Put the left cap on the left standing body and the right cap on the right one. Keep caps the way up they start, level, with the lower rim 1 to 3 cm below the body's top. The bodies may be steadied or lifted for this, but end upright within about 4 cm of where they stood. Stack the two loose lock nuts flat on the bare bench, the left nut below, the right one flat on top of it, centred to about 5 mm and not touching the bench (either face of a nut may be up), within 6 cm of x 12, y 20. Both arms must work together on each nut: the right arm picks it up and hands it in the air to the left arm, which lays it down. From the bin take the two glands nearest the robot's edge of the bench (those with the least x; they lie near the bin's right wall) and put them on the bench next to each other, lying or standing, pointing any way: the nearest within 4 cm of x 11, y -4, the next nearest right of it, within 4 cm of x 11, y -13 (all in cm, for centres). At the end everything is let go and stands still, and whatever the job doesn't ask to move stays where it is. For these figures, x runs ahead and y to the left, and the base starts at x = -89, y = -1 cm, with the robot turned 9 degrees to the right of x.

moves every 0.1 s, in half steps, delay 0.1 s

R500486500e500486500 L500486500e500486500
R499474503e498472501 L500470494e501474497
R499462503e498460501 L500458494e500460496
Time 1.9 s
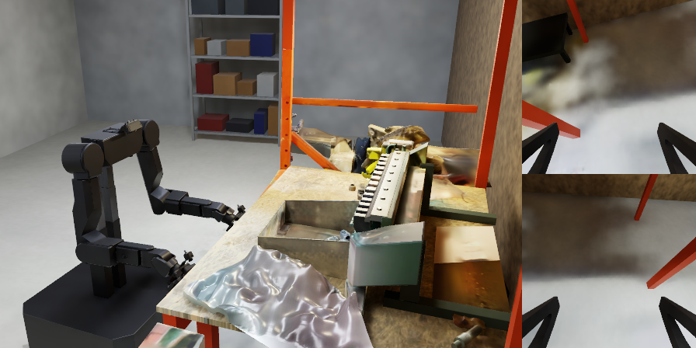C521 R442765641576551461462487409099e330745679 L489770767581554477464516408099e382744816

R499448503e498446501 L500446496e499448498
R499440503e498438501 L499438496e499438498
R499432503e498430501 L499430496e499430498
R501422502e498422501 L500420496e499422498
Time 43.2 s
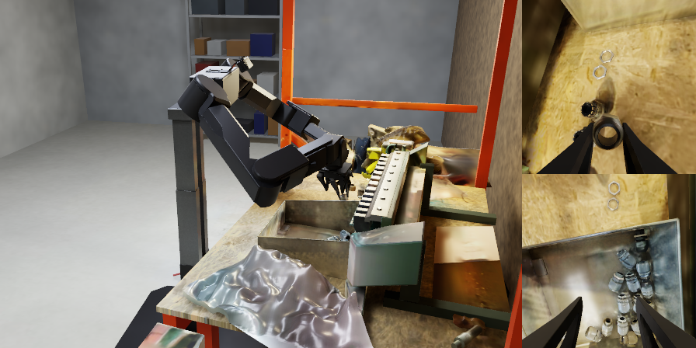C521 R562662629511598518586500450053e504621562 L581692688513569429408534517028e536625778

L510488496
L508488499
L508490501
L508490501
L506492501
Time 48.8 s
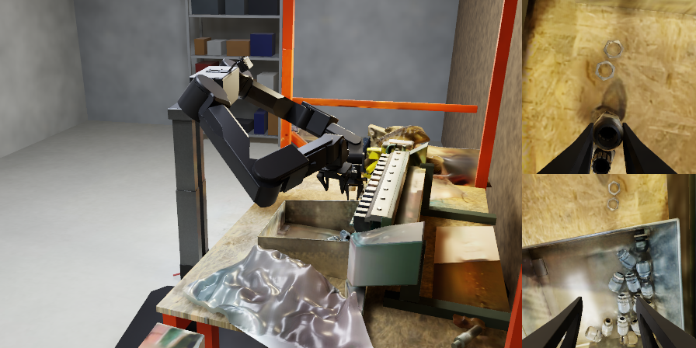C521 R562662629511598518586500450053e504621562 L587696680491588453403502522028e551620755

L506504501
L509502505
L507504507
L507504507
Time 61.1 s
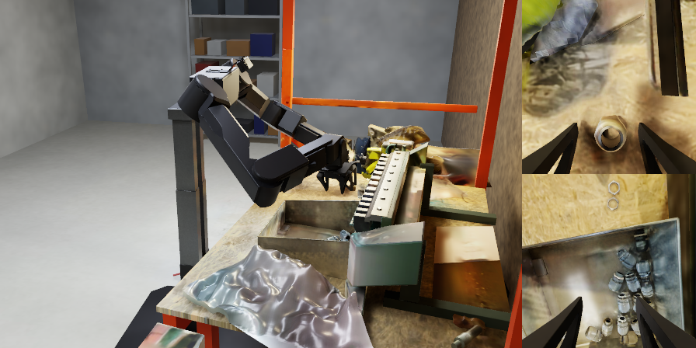C521 R562662629511598518586500450052e504621562 L600703742544588482461500408060e522628791

hold
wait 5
L502498500500500500460
L502498500500500500460
L502496500500500500460
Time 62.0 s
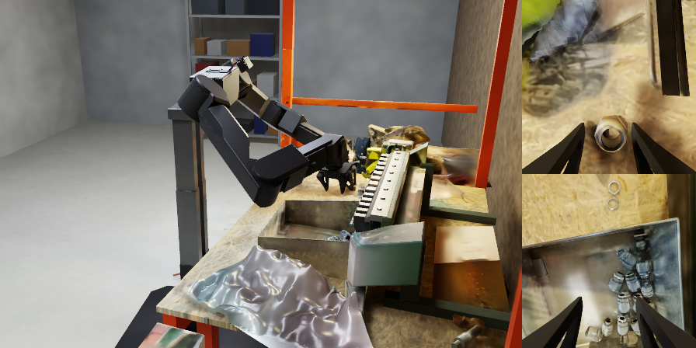C521 R562662629511598518586500450052e504621562 L600703742544588482461501408038e522628791

L502496498500502500471
L502494500500500500471
L500496500500500500471
L496466499500504500490
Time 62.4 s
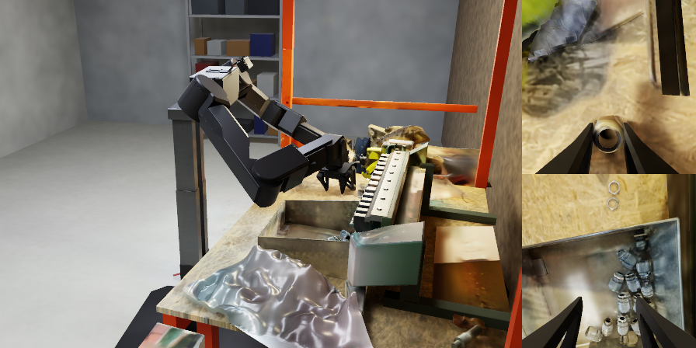C521 R562662629511598518586500450052e504621562 L600703742543588482461501408029e522628791

L493434497500506498490
L494422487496520488490
L496424490495530483490
L492440489499532484490
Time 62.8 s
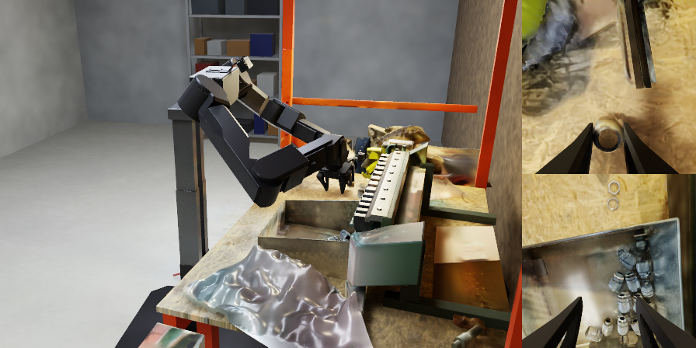C521 R562662629511598518586500450052e504621562 L597696738542587476451500413029e521625794

L491448481499534484490
L487460472497534484490
L488470474499534484490
L483480472499534484490
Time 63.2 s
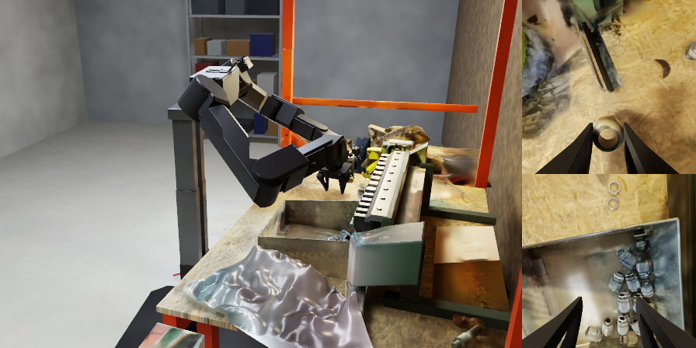C521 R562662629511598518586500450052e504621562 L594690731543582463431504428029e520621797

L485482472499532484490
L483486470500532486490
L485484468497534484490
L486484464497534484490
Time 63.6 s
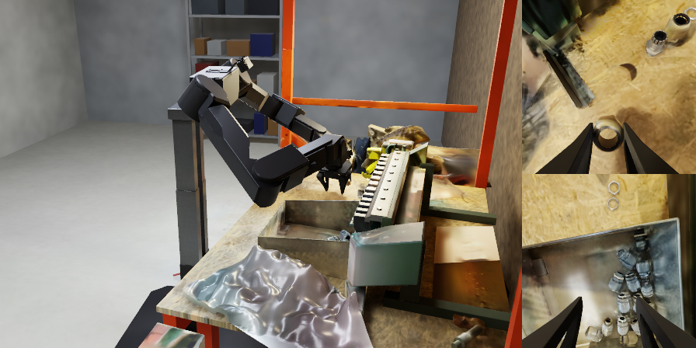C521 R562662629511598518586500450052e504621562 L589690722540577450415511448029e521621796

L486488464498532486490
L485488460498532486490
L486490452498534486490
L485490448496534487490
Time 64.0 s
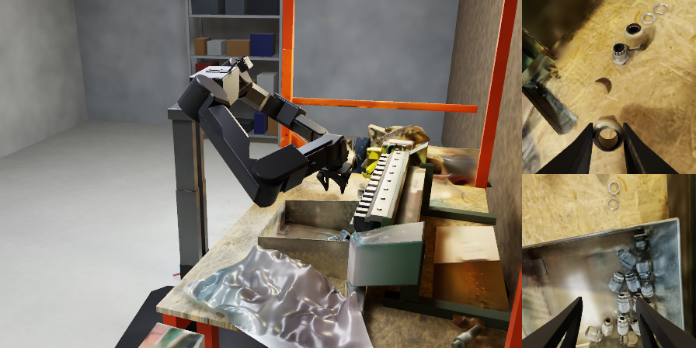C521 R562662629511598518586500450052e504621562 L584690715534572440406520471029e523620795

L488490453496534487490
L487490456498534486490
L491490459498530486490
L495488470497518492490
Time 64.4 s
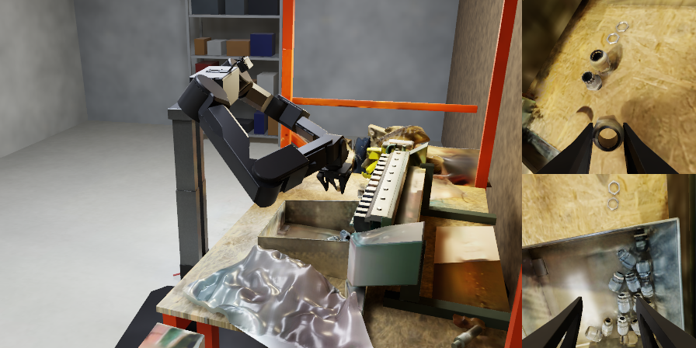C521 R562662629511598518586500450052e504621562 L580690705524568431404528495029e527621791

L513494480
L526498484
L527496481
L522494484
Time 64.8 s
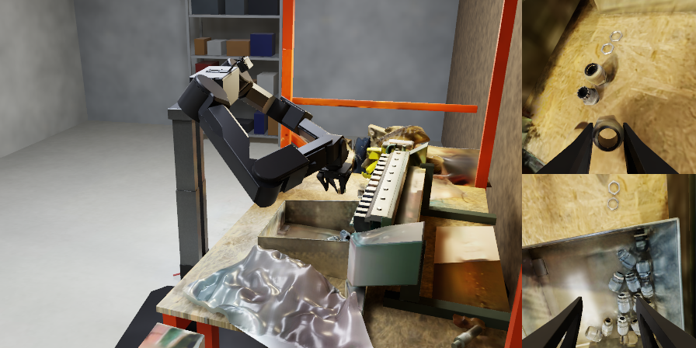C521 R562662629511598518586500450052e504621562 L581691700521567429404530500029e529622788

L519494491
L521494491
L517492493
L517492491
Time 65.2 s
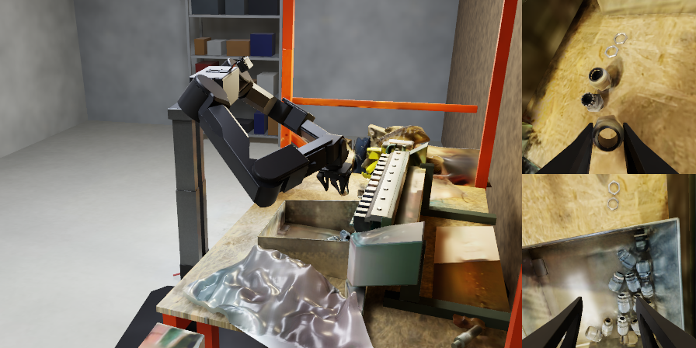C521 R562662629511598518586500450052e504621562 L583691698521567429404529500029e531623785

L517494491
L517492491
L515490492
L512490498
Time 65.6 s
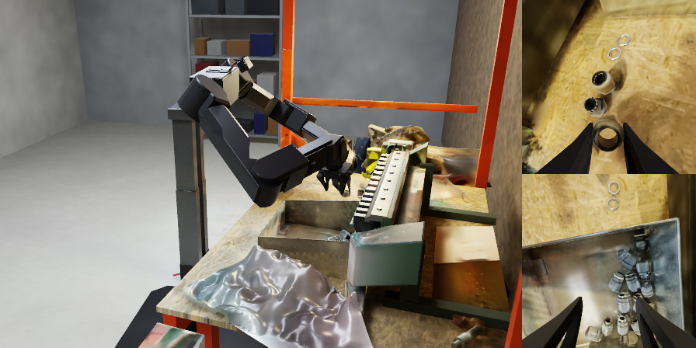C521 R562662629511598518586500450052e504621562 L584692696521567429404529500029e533624784

L510490500
L508490499
L508490499
L506492499
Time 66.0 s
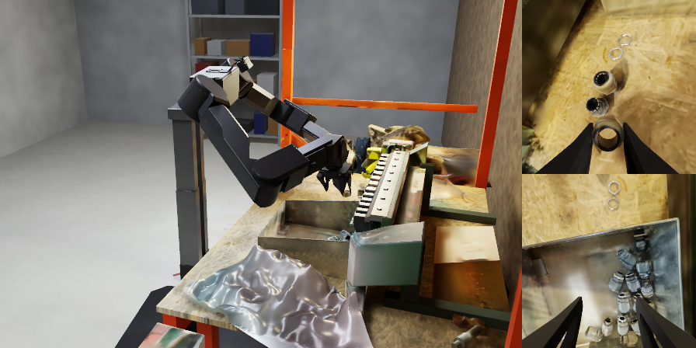C521 R562662629511598518586500450052e504621562 L585692696521567429405530500029e533624783

L502494500
L502496500
L502496500
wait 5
L507500491
L511504482
L514504475
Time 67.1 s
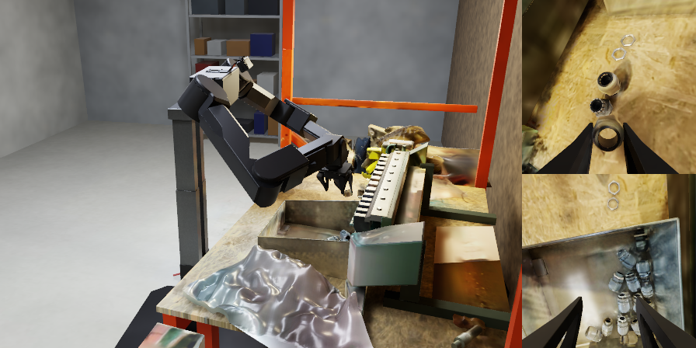C521 R562662629511598518586500450052e504621562 L586691695522567429405530500029e534624782

L511506478
L512506486
L510506488
L511504490
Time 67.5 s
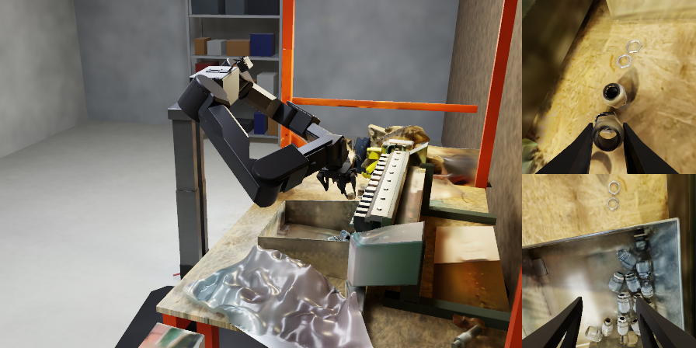C521 R562662629511598518586500450052e504621562 L589692691521567429405530500029e536625778

L509504490
L507502495
L506502497
L504500497
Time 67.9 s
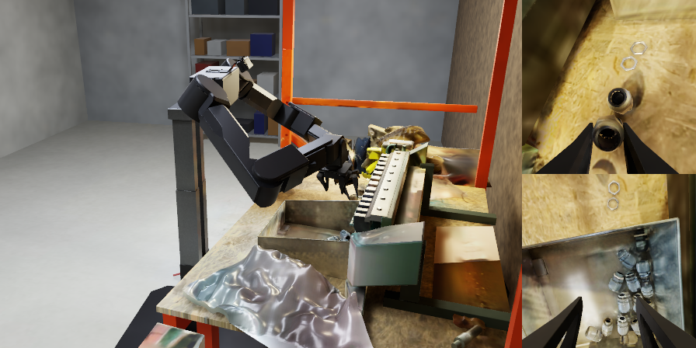C521 R562662629511598518586500450052e504621562 L591693689522567429405530500029e538626776

L504500497
L502500498507500503490
L500500498511500508490
L501496494510500511490
